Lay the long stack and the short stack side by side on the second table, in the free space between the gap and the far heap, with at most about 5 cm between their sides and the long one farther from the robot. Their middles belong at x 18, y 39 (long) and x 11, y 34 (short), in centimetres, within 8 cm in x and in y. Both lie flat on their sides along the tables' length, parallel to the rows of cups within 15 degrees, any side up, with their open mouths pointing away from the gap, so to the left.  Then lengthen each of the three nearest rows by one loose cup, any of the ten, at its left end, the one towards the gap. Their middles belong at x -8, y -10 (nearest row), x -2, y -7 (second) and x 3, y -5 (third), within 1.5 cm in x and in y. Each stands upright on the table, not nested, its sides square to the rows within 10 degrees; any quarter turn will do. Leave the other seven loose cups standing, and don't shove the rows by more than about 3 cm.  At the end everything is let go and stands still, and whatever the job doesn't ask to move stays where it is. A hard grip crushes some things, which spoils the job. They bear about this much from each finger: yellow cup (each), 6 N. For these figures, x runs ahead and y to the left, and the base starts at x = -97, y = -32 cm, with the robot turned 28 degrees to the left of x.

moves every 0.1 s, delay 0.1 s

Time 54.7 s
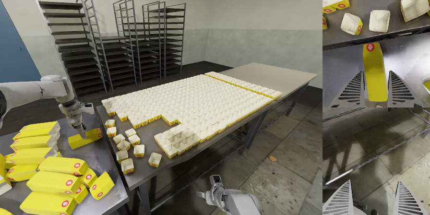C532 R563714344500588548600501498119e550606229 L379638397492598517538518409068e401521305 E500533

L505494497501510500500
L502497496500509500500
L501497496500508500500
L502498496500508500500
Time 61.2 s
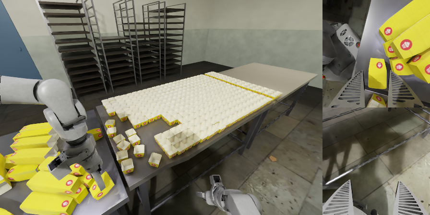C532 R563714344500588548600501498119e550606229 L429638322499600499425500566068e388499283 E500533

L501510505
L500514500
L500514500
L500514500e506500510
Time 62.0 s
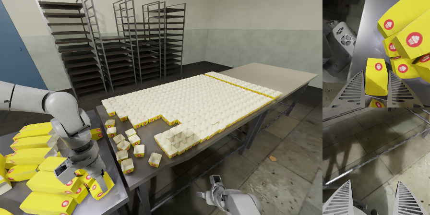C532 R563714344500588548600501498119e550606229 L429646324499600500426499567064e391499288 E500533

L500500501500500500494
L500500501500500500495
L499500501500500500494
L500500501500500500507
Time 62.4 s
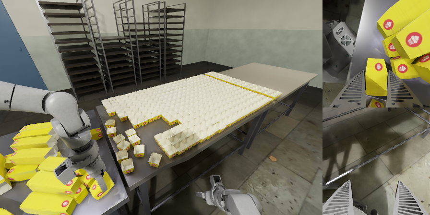C532 R563714344500588548600501498119e550606229 L429646324499600500426500567060e391499288 E500533

hold
L500495500
L500489500
L501485500
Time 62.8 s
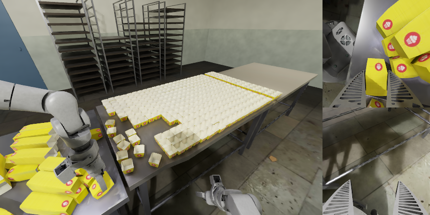C532 R563714344500588548600501498119e550606229 L429645324499600500426499567060e391498287 E500533

L501485500
L501485500500492500500
L501484499500484500500
L499485502501481500500
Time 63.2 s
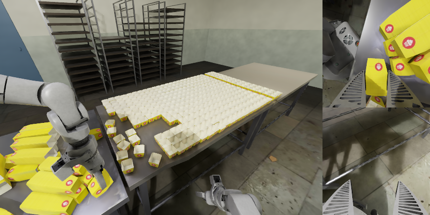C532 R563714344500588548600501498119e550606229 L429639323499600499421500561060e390496285 E500533

L499484505502480500500
L500484505501480500500
L500484505501481500500
L499490505501489500500e494501491
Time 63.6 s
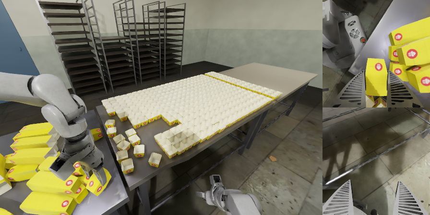C532 R563714344500588548600501498119e550606229 L429634323499600499407500537060e389494281 E500533

L500495505502496500500e495504494
hold
L502500499
hold
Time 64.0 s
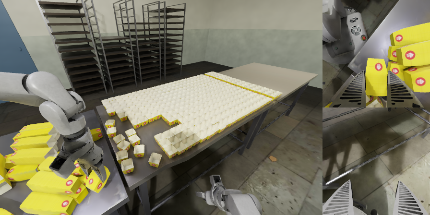C532 R563714344500588548600501498119e550606229 L429632324499600500405499531060e388494280 E500533

hold
L501500501499499499500e500500501
L502501504499496499500e501500502
L502502507499492498500e503500505
L501503514500487498500e504499507
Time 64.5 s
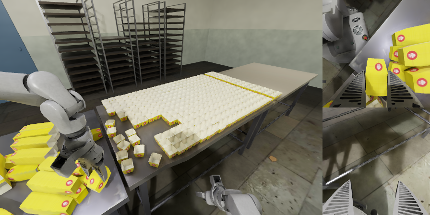C532 R563714344500588548600501498119e550606229 L430632325500600499404500527060e388494280 E500533

L501504520500482497500e506499510
L498506526499478498500e508500514
L494507532499475498500e510501516
L489508537500472499500e511501517
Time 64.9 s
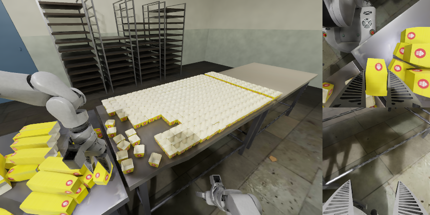C532 R563714344500588548600501498119e550606229 L431633333505600499400505499060e391494284 E500533

L484507542500469500500e512502518
L477508546500466501500e513503520
L472508548501465501500e515504520
L467508548501464502500e515505521
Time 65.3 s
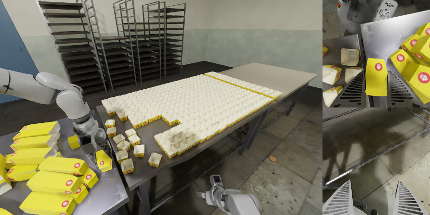C532 R563714344500588548600501498119e550606229 L425636350507600502411507455060e396495291 E500533

L461508546501462503500e516507521
L459507543501462504500e517509521
L457505538500463504500e518510521
L459505533500463503500e518512521
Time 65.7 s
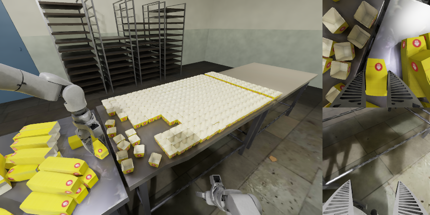C532 R563714344500588548600501498119e550606229 L410638368502600505448505415060e402498299 E500533

L462504528500464503500e518512520
L467503522499466503500e518513518
L474503518499468502500e518513517
L480504513499470501500e517513515
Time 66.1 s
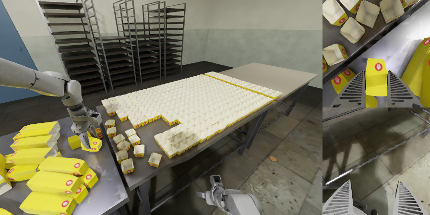C532 R563714344500588548600501498119e550606229 L397639378497600504496504400060e409502306 E500533

L486503509499473500500e516512513
L492502507499476499500e515512512
L495502505499479498500e513511510
L498503503499482499500e511510508
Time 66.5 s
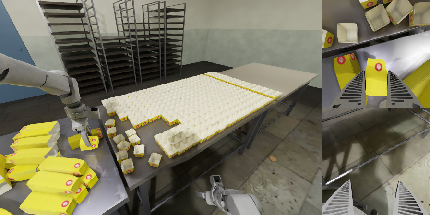C532 R563714344500588548600501498119e550606229 L392639382498600502534502406060e414507311 E500533

L500502502499486499500e509508507
L503501502499490499500e507506505
L501501502500494499500e505504503
L502501501e503502502
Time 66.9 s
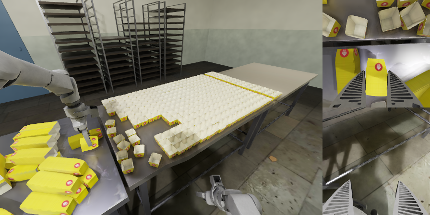C532 R563714344500588548600501498119e550606229 L392640382500600500551500414060e417510313 E500533

L499500503
L501499504
L501500503
L501500502
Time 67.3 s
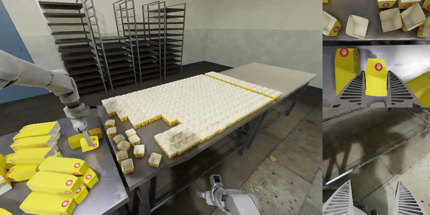C532 R563714344500588548600501498119e550606229 L392640382501600500552500415060e418510313 E500533

hold
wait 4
L499503501
L500507502499501501500
L501509501
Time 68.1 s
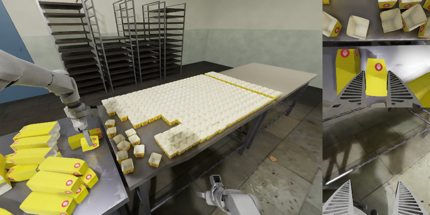C532 R563714344500588548600501498119e550606229 L392641383500600500552500415060e418511314 E500533

L503509500e500508502
L502508500
L497509497
L497506497500500500514
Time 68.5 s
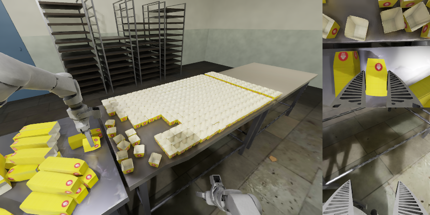C532 R563714344500588548600501498119e550606229 L393644384500600500551500414060e419514315 E500533

L499502498500500500506
hold
hold
hold
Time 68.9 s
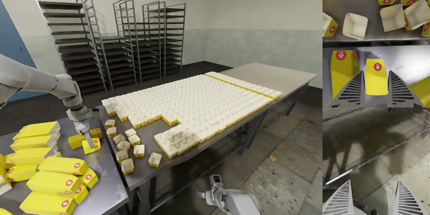C532 R563714344500588548600501498119e550606229 L393645383500600500551500414066e419515315 E500533

hold
hold
L499496500
L500491500
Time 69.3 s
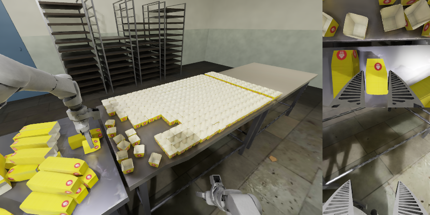C532 R563714344500588548600501498119e550606229 L393644383500600500551500414066e419514315 E500533

L500489499
L499488499
L498488499
L498489499
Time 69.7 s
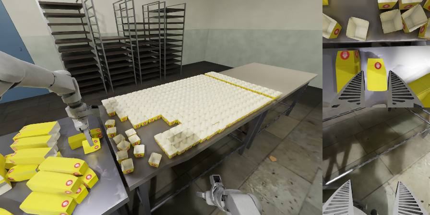C532 R563714344500588548600501498119e550606229 L393640384500600500551500414066e418511314 E500533

L498489498
L499489498
L499488499
L498489499
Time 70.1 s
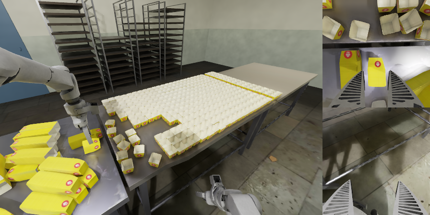C532 R563714344500588548600501498119e550606229 L393636384500600500551500414066e418508313 E500533

L498493499
L498498498
L498501498
L498501498
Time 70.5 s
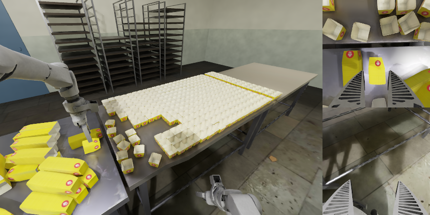C532 R563714344500588548600501498119e550606229 L393633384500600500551500414066e418506312 E500533

L498501498
L499501498
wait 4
L508501501500502500500e503500501
L531505502499506500500e508497503
L563509504499513499500e515494505
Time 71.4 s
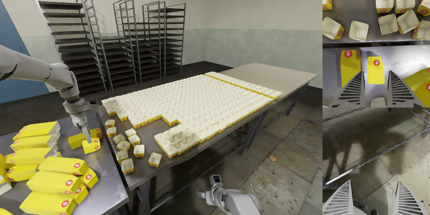C532 R563714344500588548600501498119e550606229 L395634383500600499550500413066e419506313 E500533

L590513500498520499500e521491506
L608513491498525499500e526489506
L618513480499528499500e529487505
L618509469500530500500e531485504
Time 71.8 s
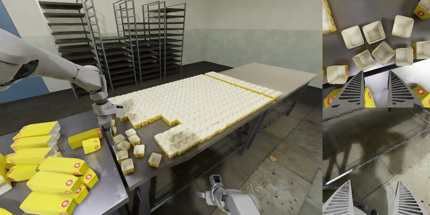C532 R563714344500588548600501498119e550606229 L432639381501600497523497403066e427502315 E500533

L612505460501530500500e531486502
L600503455501529500500e529488501
L581501455502526500500e525490500
L560500462502520500500e519493500
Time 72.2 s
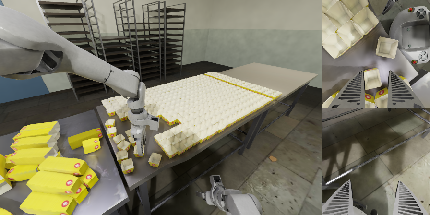C532 R563714344500588548600501498119e550606229 L474641365500600498483498401066e437497315 E500533

L535499476501513500500e512496500
L514500491501506500500e506498500
L506500499
L504499501
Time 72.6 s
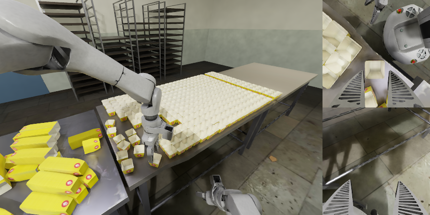C532 R563714344500588548600501498119e550606229 L486641356500600499468499405066e442495315 E500533

L503499500
L503499500
L503500501
L502500500
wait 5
L502505501
L504510501499499500500
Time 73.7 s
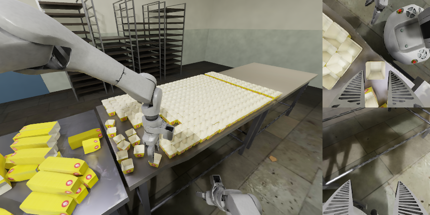C532 R563714344500588548600501498119e550606229 L487641356500600500467500405066e442495315 E500533

L503509500
L502509499
L501510499
L500509500
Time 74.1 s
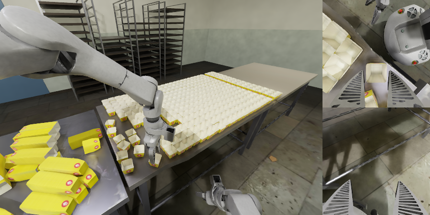C532 R563714344500588548600501498119e550606229 L488644357500600499468499405066e444498316 E500533

L499509500
L499509500
L499510500
L499507501500500500495
